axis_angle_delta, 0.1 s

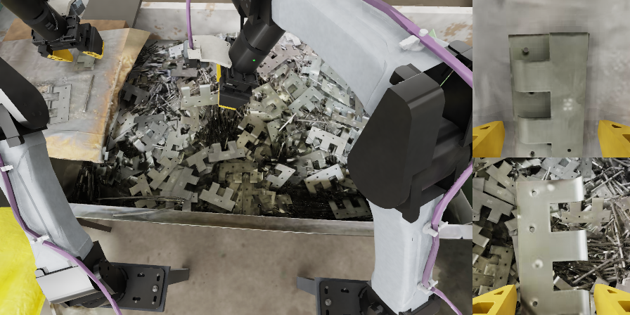R 376 58 239, -7 48 -88, 99 14 0, 51. L 484 399 209, 18 -7 -98, 9 -99 8, 65. Camera 53 -3 661, 38 5 -92, 7 -100 -3

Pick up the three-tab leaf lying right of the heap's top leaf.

right gripper: 4.1
left position: 0.0 0.0 0.3; rotation: 0.29 0.96 0.00 0.3; gripper: 6.6
